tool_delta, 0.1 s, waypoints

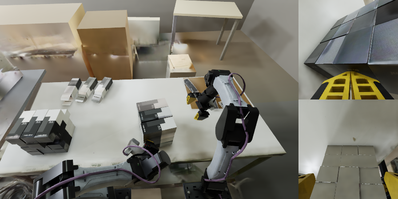R 230 631 466, -41 91 -4, 22 5 -97, 93. L -10 687 303, 2 47 88, 42 -80 42, 0. Camera 810, -1 76 65, 100 1 0

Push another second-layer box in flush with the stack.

R500501499500500500501 L503501499499502501500
